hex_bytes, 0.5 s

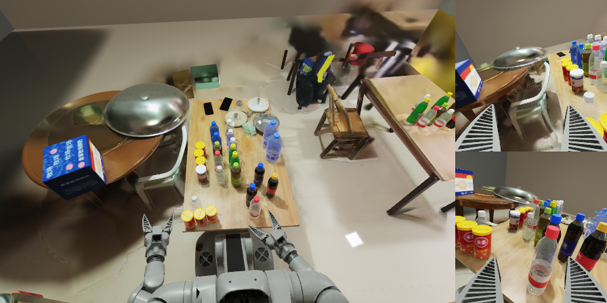R 136 1110 437, -45 34 82, 83 -18 53, 115. L -361 1029 425, -23 36 90, 95 27 13, 118. Camera 1301, -2 78 62, 100 3 0

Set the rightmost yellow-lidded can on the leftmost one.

74C3BCCAFD3296A7D63DF7AF6458908AB7CE7C003A
